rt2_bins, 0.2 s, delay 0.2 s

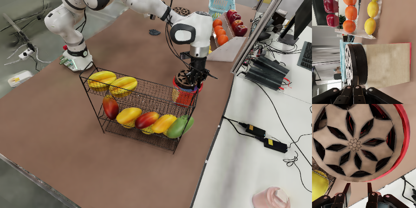R 802 -489 198, 25 -22 -94, 65 76 -1, 33. L 326 165 199, 67 67 -32, -23 -22 -95, 0. Camera 855 -1143 871, -23 54 -81, 88 47 6

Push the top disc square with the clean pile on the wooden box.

0 128 128 128 128 128 128 159 128 128 128 128 128 128 255
